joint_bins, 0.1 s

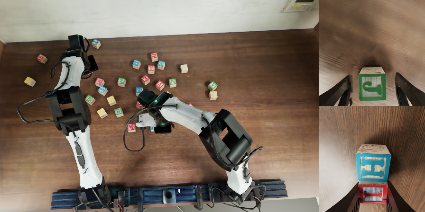R joints 44 118 81 -54 0 -46, 272 16 28, -1 -1 -100, 100 2 -1, 30. L joints 8 144 121 -43 -6 -13, 569 353 23, 36 15 -92, 40 -92 0, 57. Camera 22 31 908, 36 -1 -93, -4 -100 -1

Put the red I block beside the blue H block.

128 128 128 128 128 128 126 128 128 128 128 128 128 44
